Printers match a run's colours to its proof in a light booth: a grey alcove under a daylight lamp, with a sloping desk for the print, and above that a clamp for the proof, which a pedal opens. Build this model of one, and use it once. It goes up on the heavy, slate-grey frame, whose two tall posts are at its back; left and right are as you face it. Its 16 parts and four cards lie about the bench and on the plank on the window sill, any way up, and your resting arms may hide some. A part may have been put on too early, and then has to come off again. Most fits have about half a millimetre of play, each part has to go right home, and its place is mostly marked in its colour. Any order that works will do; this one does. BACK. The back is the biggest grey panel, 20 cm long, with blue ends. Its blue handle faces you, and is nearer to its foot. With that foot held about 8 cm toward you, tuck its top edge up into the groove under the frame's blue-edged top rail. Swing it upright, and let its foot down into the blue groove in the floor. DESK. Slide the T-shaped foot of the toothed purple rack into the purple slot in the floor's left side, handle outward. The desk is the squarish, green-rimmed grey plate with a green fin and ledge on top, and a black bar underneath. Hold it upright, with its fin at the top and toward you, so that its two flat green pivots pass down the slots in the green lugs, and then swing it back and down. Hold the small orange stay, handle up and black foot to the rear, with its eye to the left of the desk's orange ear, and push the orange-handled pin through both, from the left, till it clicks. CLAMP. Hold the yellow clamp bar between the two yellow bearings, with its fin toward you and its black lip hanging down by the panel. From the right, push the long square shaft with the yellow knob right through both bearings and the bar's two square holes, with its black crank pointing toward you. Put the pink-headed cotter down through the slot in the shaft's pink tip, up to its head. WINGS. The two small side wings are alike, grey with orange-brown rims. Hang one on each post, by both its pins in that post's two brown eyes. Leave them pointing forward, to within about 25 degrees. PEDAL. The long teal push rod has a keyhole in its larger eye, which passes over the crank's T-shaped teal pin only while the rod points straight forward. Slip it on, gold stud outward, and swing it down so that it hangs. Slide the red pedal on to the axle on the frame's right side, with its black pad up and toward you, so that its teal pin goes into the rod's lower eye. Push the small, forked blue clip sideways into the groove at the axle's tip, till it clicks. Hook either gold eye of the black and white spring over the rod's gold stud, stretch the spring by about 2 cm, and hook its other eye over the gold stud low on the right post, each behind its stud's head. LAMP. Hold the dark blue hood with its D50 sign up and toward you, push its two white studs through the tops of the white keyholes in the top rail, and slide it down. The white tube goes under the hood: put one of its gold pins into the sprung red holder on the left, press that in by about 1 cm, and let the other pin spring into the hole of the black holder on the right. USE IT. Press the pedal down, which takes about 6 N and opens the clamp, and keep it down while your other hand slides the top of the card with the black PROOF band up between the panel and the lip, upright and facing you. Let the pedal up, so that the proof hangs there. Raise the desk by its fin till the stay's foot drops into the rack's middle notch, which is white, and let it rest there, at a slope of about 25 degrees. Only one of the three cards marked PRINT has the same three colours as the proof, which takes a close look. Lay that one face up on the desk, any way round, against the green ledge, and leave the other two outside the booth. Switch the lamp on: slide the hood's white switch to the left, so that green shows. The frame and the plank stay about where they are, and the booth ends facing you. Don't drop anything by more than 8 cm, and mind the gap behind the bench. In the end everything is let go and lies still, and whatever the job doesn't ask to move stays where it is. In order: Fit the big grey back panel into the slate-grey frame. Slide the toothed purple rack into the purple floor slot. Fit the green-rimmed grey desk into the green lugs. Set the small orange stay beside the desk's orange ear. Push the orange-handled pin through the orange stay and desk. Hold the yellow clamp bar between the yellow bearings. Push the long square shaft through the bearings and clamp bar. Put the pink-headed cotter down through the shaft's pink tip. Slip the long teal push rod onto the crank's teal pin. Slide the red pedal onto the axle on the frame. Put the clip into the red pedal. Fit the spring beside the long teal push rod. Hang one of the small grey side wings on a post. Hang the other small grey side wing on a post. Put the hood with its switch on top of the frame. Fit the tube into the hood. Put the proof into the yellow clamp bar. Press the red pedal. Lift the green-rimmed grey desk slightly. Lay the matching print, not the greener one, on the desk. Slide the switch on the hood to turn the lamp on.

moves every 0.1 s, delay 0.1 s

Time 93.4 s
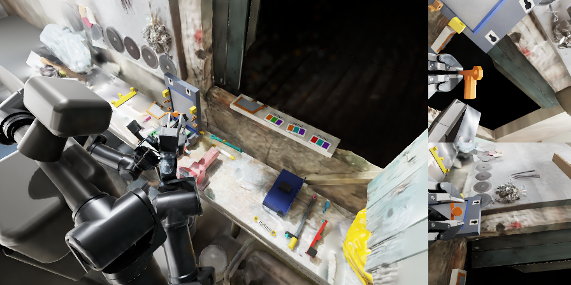C551 R468637392499490599599514503031e481673259 L475646402571446545509443418006e363675394

R500499506
R499499506
R500500506
R500500505
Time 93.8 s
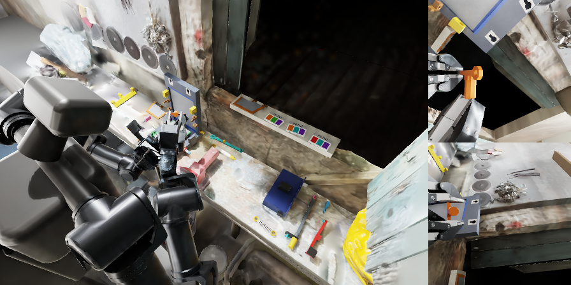C551 R468637394500489599599514502031e482674262 L475646402571446545509443418006e363675394

R500500504
R500500504
R500500504
R500500504
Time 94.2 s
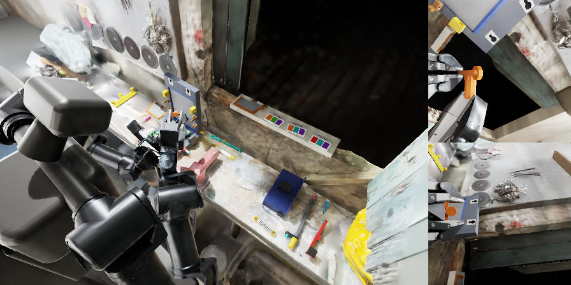C551 R468637395500489599599514502031e483674264 L475646402571446545509443418006e363675394

R500500503e507498504
R499500503e507498504
R499501503
R500501503
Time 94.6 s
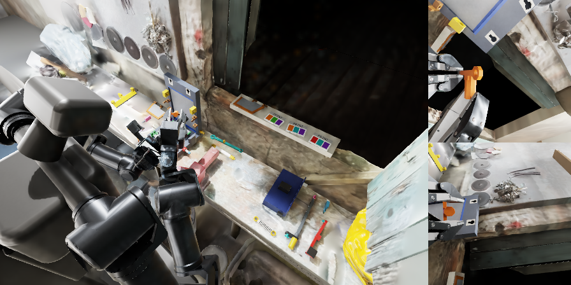C551 R467636397500490599599514502031e484674266 L475646402571446545509443418006e363675394

R500500503
R500499503
R500500503
R500501503
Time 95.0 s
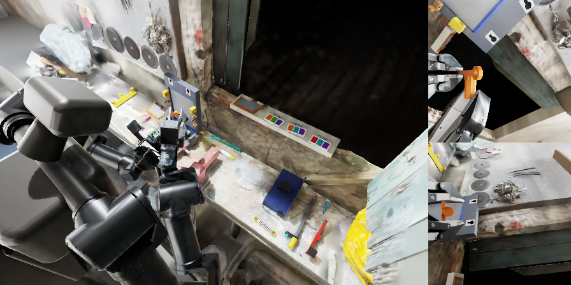C551 R468636397500489599599514502031e484674267 L475646402571446545509443418006e363675394

R500501503
R500500502500500500469
R500500502500500500469e506498503
R500501502499500500480e506498502
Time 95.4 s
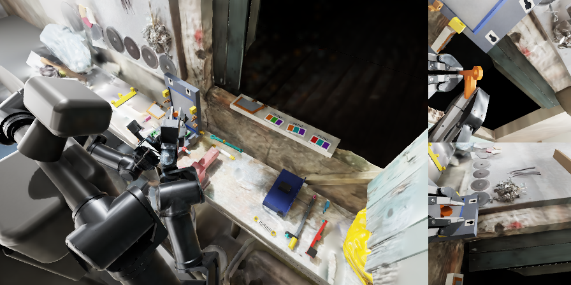C551 R468636398500489599599514502018e484674268 L475647402571446545509443418006e363675394

R500501501499500500485
R500501501500500500485
R500501501500500500485
R500501500
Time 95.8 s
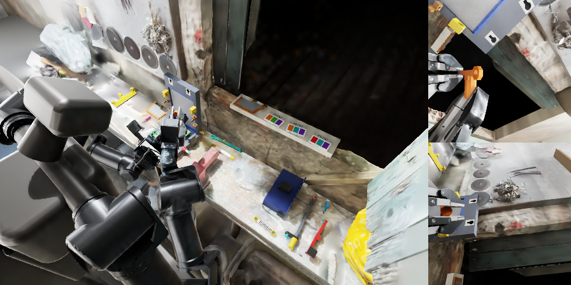C551 R468636399500490599599514502015e486674268 L475647402571446545509443418006e363675394

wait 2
L500500499500500500516
L500500500500500500516
L500500500500500500513
hold
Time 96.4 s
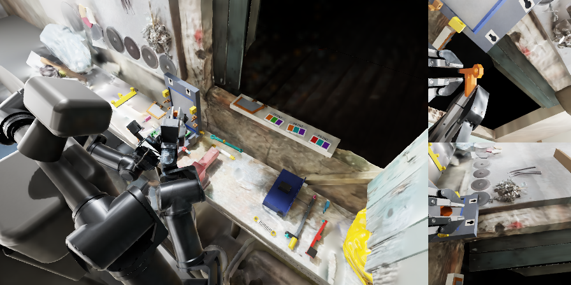C551 R468636399500490599599514502015e485674268 L475646401571446545509444418018e363675394

hold
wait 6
L492507496e494501496
L477518486e483503489
L473523483e479504487
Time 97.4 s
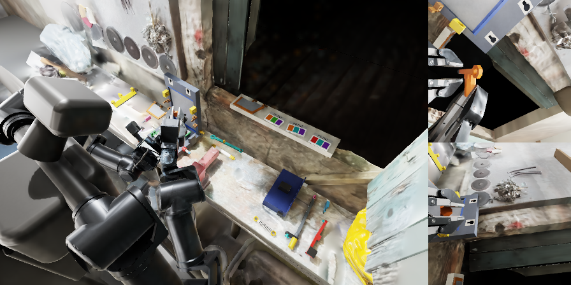C551 R468636399500490599599514502015e486674268 L473647400570445545509444418020e362675394

L485517489e487502492
L496506497
hold
hold
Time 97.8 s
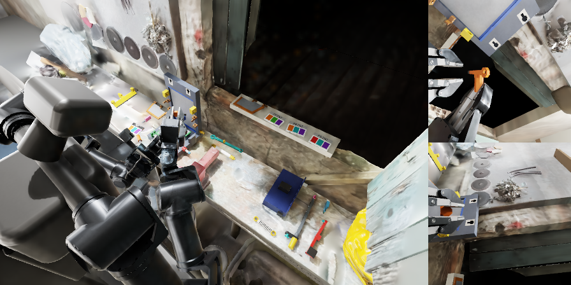C551 R468636399500490599599514502015e486674269 L468652397571446545509443418020e357676391

hold
R498499501e502500502
R495498504500497499490e505499507
R490496509499494498490e511498514
R486494512499493497490e516497521
R481491515499491496490e521494527
